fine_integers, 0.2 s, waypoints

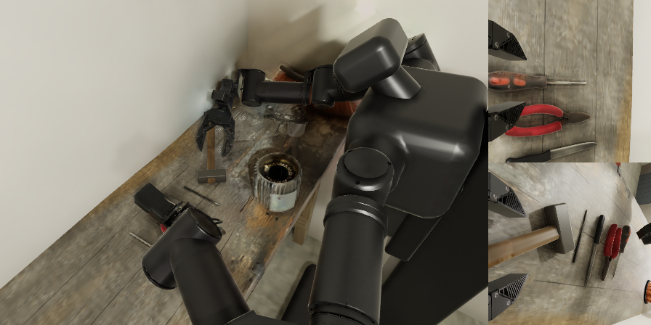R 516 -3 20, -19 77 -61, 95 30 9, 80. L 371 379 77, 50 0 -87, 0 -100 0, 59. Camera -19 613 816, 38 -58 -72, -85 -53 -1
51640,-326,1972,-13428,-19178,-7637,8011,37124,37923,7652,-30346,-10,-8055,5935

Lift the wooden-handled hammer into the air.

51583,77,1365,-13438,-19178,-7653,7594,37104,37936,7638,-30351,-15,-8063,5982
